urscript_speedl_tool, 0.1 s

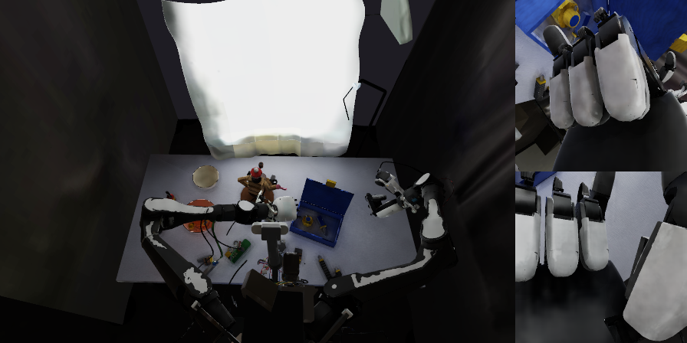R 437 1030 561, -2 56 83, 43 -74 52, 46, tips 33 109 76, 35 38 82, 22 77 10, 38 76 -3, 52 74 -17. L 72 1111 473, 7 97 -22, 96 -1 27, 58, tips 31 -109 76, 32 -26 80, 21 -71 12, 36 -70 -1, 51 -70 -13. Camera 1200, -1 85 53, 100 2 0

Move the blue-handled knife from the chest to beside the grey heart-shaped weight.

speedl(in_tool([0.009, -0.009, -0.007, 0.05, 0.01, -0.02]), a=5) # right
rq_move(141) # right
set_thumb([0.000, 0.000, 0.000]) # right
set_index([0.000, 0.000, 0.000]) # right
set_middle([0.000, 0.000, 0.000]) # right
set_ring([0.000, 0.000, 0.000]) # right
set_little([0.000, 0.000, 0.000]) # right
speedl(in_tool([-0.050, 0.143, -0.002, -0.07, 0.25, -0.06]), a=5) # left
rq_move(137) # left
set_thumb([0.004, 0.026, -0.004]) # left
set_index([0.004, -0.026, -0.005]) # left
set_middle([0.000, 0.000, 0.000]) # left
set_ring([0.000, 0.000, 0.000]) # left
set_little([0.000, 0.000, 0.000]) # left
